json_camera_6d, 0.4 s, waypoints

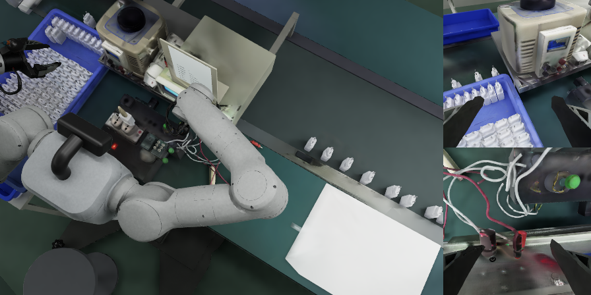R -86 -97 1223, -4 6 100, -83 -56 0, 82. L -559 -306 1203, 64 -30 71, 59 78 -21, 82. Camera 1364, 0 -26 -96
{"right": {"position": [-0.086, -0.097, 1.223], "rotation": [-0.555, 0.829, -0.070, -0.831, -0.556, 0.002], "gripper": 0.082}, "left": {"position": [-0.559, -0.306, 1.203], "rotation": [0.489, -0.551, -0.677, 0.593, 0.778, -0.205], "gripper": 0.082}}

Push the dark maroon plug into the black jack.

{"right": {"position": [-0.085, -0.099, 1.225], "rotation": [-0.555, 0.829, -0.068, -0.831, -0.557, 0.001], "gripper": 0.043}, "left": {"position": [-0.559, -0.306, 1.203], "rotation": [0.489, -0.551, -0.677, 0.593, 0.778, -0.205], "gripper": 0.082}}
